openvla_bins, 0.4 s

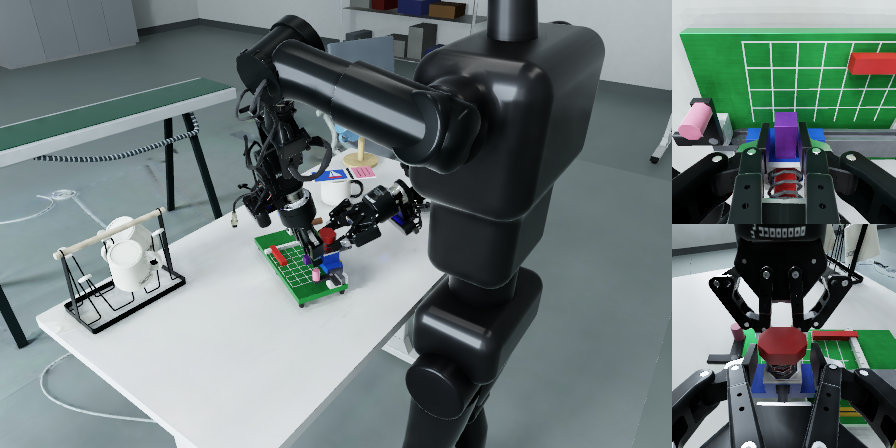R -15 34 1109, -82 55 -16, -46 -47 75, 55. L -48 72 1109, 23 75 61, -47 -47 75, 26. Camera 704, 0 -86 -52

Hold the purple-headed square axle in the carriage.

129 128 128 128 128 128 162 128 128 128 128 128 127 57
